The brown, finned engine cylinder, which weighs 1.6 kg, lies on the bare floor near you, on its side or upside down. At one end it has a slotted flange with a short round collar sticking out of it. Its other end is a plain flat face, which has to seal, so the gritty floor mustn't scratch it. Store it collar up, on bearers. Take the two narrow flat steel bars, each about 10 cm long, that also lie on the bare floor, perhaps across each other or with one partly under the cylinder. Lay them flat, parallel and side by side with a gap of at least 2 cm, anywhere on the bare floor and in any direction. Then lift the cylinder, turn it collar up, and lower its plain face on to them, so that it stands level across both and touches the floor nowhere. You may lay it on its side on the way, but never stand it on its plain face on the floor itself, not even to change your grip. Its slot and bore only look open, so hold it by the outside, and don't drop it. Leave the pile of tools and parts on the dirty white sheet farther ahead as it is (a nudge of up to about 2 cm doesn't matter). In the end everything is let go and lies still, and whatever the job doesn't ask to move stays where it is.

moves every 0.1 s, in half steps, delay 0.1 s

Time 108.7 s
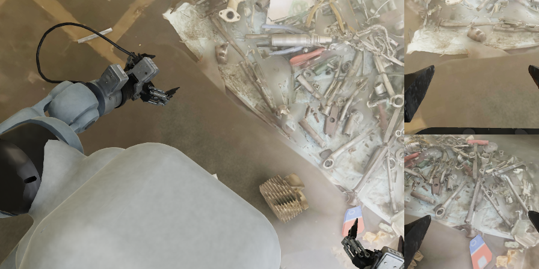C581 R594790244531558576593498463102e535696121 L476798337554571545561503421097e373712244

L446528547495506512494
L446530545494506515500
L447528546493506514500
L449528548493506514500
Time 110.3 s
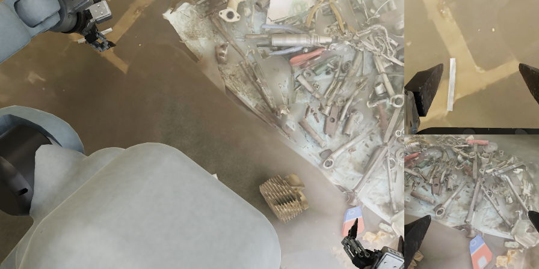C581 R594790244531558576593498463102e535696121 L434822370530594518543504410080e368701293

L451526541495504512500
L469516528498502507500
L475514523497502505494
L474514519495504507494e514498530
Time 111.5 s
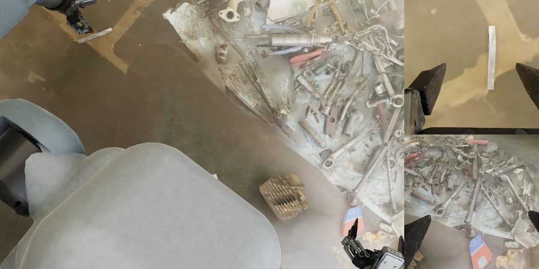C581 R594790244531558576593498463102e535696121 L419830381518598510536502407075e376703307

L497504505
hold
hold
hold
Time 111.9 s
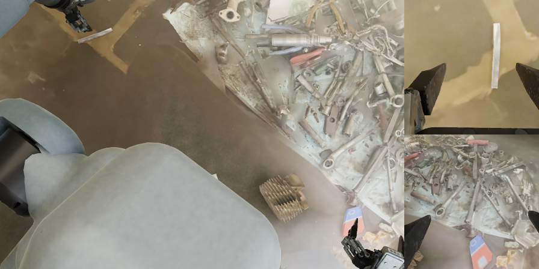C581 R594790244531558576593498463102e535696121 L418830382518598509537502407075e377704307

hold
L502512490500502500486
L504524483500502500486
L507544471498500501463
L506556464498500501470
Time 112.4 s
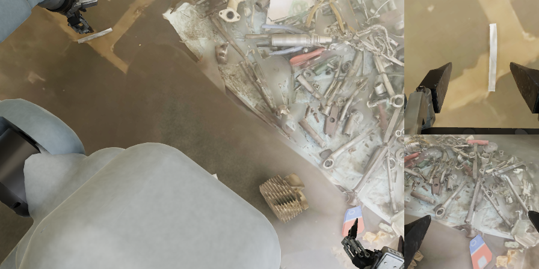C581 R594790244531558576593498463102e535696121 L419834380518598509536502407058e377706307

L505538475500500500482
L502530490500500500490
L502534499501500502493
L505534496500500500495
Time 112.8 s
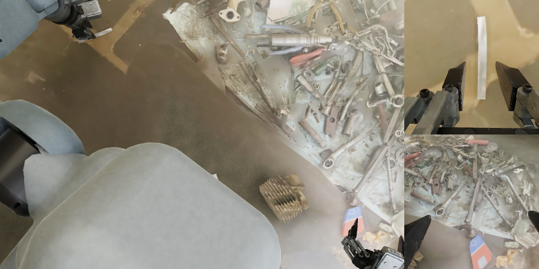C581 R594790244531558576593498463102e535696121 L420842376518598509536502407031e380710305

L503524500
L497510505500500500471
L498504501500500500472
L499500498500500500483
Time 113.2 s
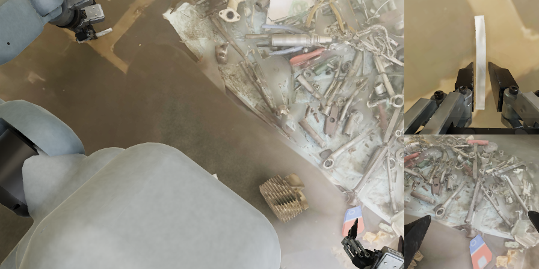C581 R594790244531558576593498463102e535696121 L420846376518598509535502406013e382713305

L500500500500500500489
L500500500500500500489
L500500500500500500489
L500492500
L500482500
L498464501
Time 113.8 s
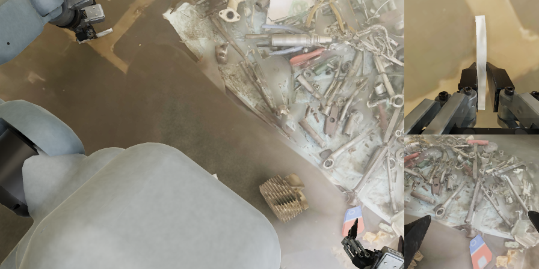C581 R594790244531558576593498463102e535696121 L421845376518598509535502406011e382713305

L497450503
L498466504
L500488503
hold
